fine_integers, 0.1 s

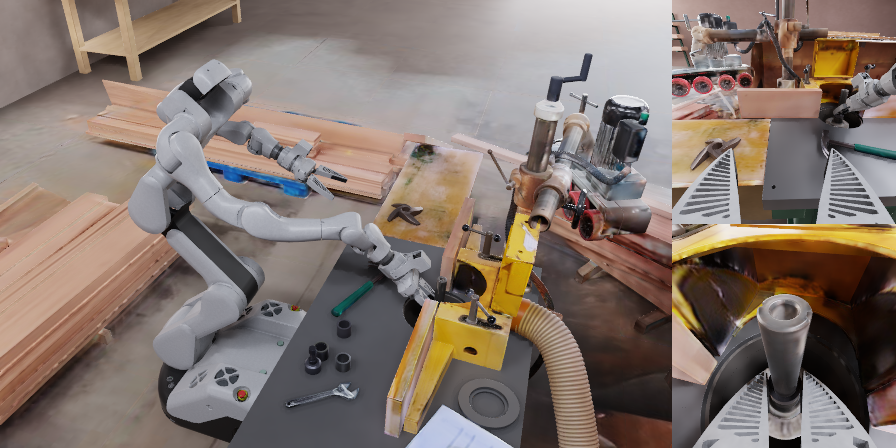R 774 -47 23, 67 15 -73, 21 -98 -1, 44. L 331 250 198, 92 -2 -39, -2 -100 1, 119. Camera 955 -1459 1288, -29 77 -56, 94 35 0
77394,-4743,2277,-28303,-2937,-11243,4383,33141,24979,19841,26076,-256,17197,11884

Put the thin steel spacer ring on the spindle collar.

77392,-4736,2260,-28310,-2959,-11247,308,33141,24979,19841,26076,-256,17197,11691
